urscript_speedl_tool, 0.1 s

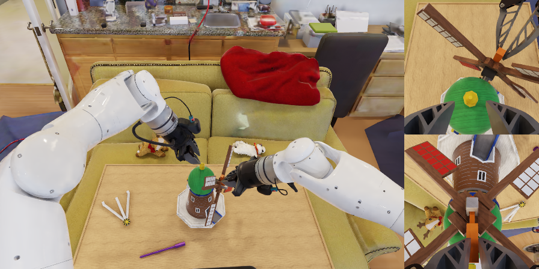R 86 676 533, -58 72 37, -49 6 -87, 10. L -7 629 577, 53 85 1, 1 0 -100, 29. Camera 979, 1 68 74, 100 -2 0

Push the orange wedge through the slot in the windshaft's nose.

speedl(in_tool([0.013, -0.001, 0.009, 0.00, 0.00, 0.00]), a=5) # right
rq_move(255) # right
speedl(in_tool([0.000, 0.000, 0.000, 0.00, 0.00, 0.00]), a=5) # left
rq_move(169) # left
